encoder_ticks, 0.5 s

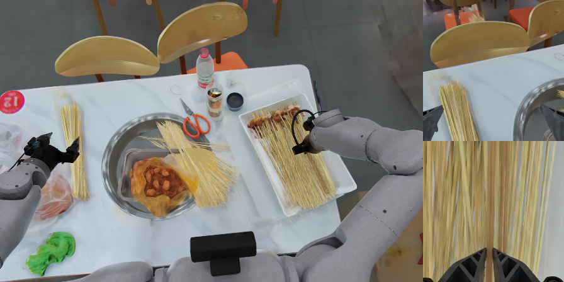R joints 22 -44 -72 -91 121 29 -4, 403 -327 69, 12 4 -99, 28 -96 0, 4. L joints 76 11 -44 -100 -88 1 -10, 457 430 233, 79 -20 -58, -26 -97 -2, 83. Camera 9 17 1285, 35 -2 -94, -10 -100 -1
2297,1553,1223,1008,3426,2374,2002,4,2917,2174,1548,907,1044,2063,1937,83

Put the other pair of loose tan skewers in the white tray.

2289,1551,1224,1016,3421,2370,2008,0,2917,2174,1548,907,1044,2063,1937,83
